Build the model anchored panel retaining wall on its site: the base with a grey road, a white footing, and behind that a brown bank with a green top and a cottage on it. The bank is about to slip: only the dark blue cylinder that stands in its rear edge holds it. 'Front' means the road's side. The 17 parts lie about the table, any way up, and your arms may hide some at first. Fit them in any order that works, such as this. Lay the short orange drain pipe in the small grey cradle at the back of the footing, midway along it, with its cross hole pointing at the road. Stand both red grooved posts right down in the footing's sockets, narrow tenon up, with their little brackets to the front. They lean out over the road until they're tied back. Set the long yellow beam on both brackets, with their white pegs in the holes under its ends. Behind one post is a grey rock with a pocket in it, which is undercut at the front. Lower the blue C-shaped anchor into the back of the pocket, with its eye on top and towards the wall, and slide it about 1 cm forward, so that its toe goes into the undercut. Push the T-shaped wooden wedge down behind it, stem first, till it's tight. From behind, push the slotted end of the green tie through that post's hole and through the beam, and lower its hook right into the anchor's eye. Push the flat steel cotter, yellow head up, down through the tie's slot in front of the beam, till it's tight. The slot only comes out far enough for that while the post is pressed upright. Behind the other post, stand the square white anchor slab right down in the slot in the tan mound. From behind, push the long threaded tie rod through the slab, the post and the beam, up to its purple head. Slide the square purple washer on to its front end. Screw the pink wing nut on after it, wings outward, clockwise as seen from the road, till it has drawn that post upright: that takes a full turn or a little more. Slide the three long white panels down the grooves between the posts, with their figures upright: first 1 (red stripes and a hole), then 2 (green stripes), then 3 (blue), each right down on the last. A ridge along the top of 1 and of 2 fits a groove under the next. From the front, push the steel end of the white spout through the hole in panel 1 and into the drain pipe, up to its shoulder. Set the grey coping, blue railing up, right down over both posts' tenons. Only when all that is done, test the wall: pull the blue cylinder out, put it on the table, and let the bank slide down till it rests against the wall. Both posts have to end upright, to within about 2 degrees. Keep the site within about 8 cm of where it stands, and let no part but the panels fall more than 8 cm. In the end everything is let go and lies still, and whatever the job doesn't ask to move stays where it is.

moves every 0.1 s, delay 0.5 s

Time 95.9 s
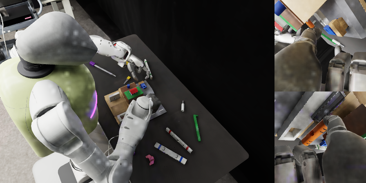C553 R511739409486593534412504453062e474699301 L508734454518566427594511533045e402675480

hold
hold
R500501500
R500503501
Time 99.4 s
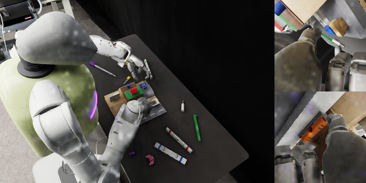C553 R503741406486593533411503454074e463704298 L508734454518566427594511533045e402675480

hold
L495489511506498504500
L490479522512497508500
L489475529514496509500
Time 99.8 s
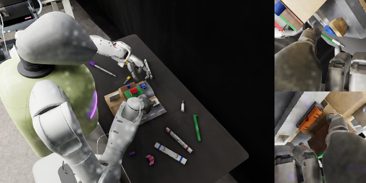C553 R503735406487593533411503454074e464704298 L508734454518566427594511533045e401674480

L488475528513496510500
L488475528513496510500
L489475528514497509500
L489475527514497509500
L489475527513496509500
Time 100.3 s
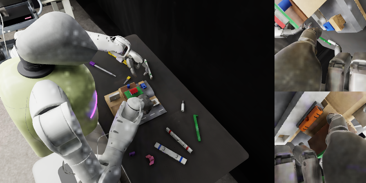C553 R503735406487593533411504455074e464704298 L506729460514575436592515538045e398669484

L489475527513496509500
L489475527514496509500
L489475527514496509500
L489475526513497509500
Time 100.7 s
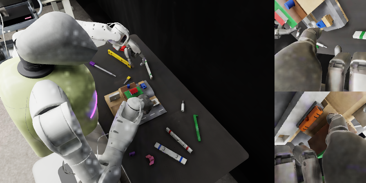C553 R503735406487593533411504455074e464704298 L500719471505588453587519546045e393660487

L494485515507498505500
L499495504
hold
hold
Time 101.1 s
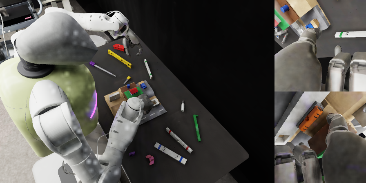C553 R503735406487593533411504455074e464704298 L495709483494596472581521555045e392654489

hold
L500504505502500501500e502501500
L500514518505497503500e507504499
L498528534510494507500e512507497
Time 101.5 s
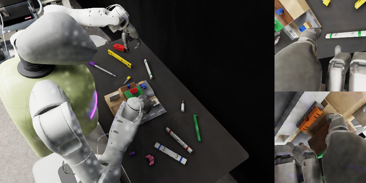C553 R503735406487593533411503455074e464704298 L493703488489597480578521559045e393651489

L494539548515493510500e517510495
L489545557518492512500e519513494
L482546561520492515500e521516492
L474544562522493517500e522517490
L469539559523494518500e521517489
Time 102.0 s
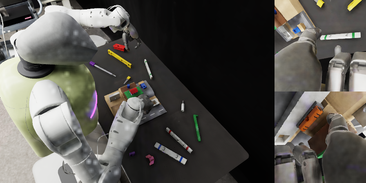C553 R503735406487593533411503455074e464704298 L493708494486598485575520562045e395653489

L466531553522495519500e520517488
L467521544520497518500e517516488
L471514535517498515500e513514489
L478508525513499512500e510511491
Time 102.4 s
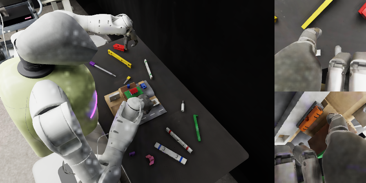C553 R503735406487593533411503455074e464704298 L486726520467594511564514576045e403658486

L488504514508500507500e506506494
L496502504502500502500e502502498
hold
hold
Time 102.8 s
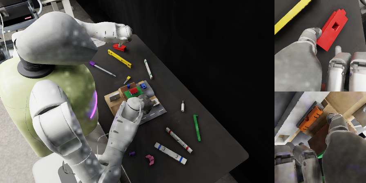C553 R503735406487593533411503455074e464704298 L472737543443574535556504583045e410665481

hold
hold
L499506501
L497512502
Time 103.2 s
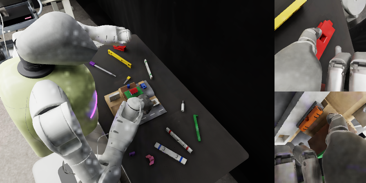C553 R503735406487593533411503455074e464704298 L467739548437565541555501583045e413667479

L497514501
L499508501
L499508501
L498512502
L497513501
L498510500500500501495
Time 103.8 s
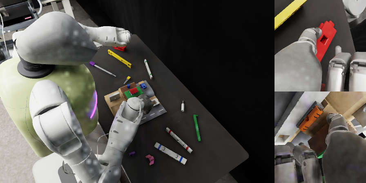C553 R503735406487593533411503455074e464704298 L467742548437565541555501583045e414668478

L499509501500500501495
L500508501500500500493
L499507500
L500504500
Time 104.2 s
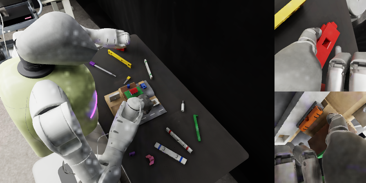C553 R503735406487593533411503455074e464704298 L465746549437565541555501583045e415671476

hold
L501500500500501500463
L500499500500501500463
L500499500500500500472
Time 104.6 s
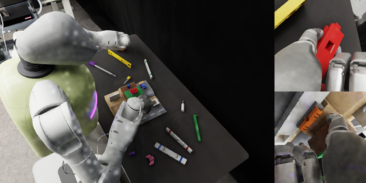C553 R503735406487593533411503455074e464704298 L465750550436565541555501584039e418672474

L500500500500499500472
L500500500500500500472
L501498500
L500497500
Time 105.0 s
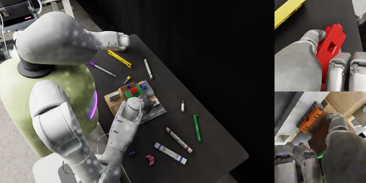C553 R503735406487593533411503455074e464704298 L465751550436565541555501583031e418673473

L500493500
L500490501
L500478501
L500467501
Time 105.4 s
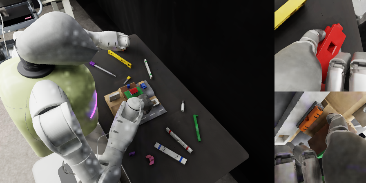C553 R503735406487593533411503455074e464704298 L465751550436565541555501583031e418673474

L498463503
L499464502
L499479501e494485508
L500494501e500492503
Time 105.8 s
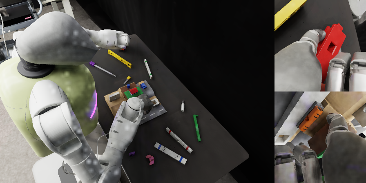C553 R503735406487593533411503455074e464704298 L465747549436565541556502583031e415671476

hold
hold
hold
R512495500502501500500e506497500
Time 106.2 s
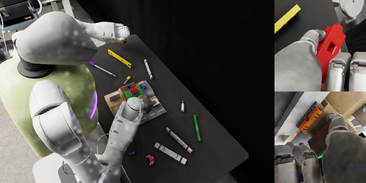C553 R503735406487593533411503455074e464704298 L465734549436565541555502583031e409664482

R544478499505503499500e522489500
R578454496510507498500e538478499
R594433491515509496500e542471497
R586426488516508495500e536471496
R556444490512505497500e523479498
